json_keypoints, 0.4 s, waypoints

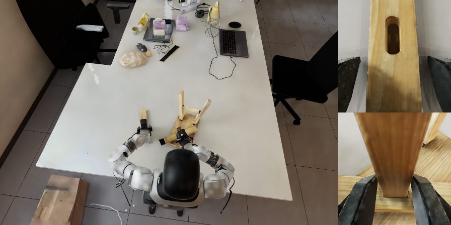R 312 -5 86, 80 33 -50, 47 -87 18, 26. L 362 209 12, 69 17 -71, 24 -97 0, 54. Camera -146 40 1057, 52 3 -86, 9 -100 3
{"right": {"points": [216.1, -43.8, 146.7, 301.5, 15.3, 82.4, 322.9, -24.5, 90.6]}, "left": {"points": [280.1, 189.0, 96.8, 371.1, 173.6, 11.7, 353.6, 245.2, 11.9]}}

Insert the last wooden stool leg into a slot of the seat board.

{"right": {"points": [216.0, -43.8, 146.4, 307.5, 4.0, 84.3, 316.8, -13.4, 88.0]}, "left": {"points": [280.2, 189.1, 97.0, 370.9, 175.3, 12.0, 354.1, 243.9, 12.2]}}
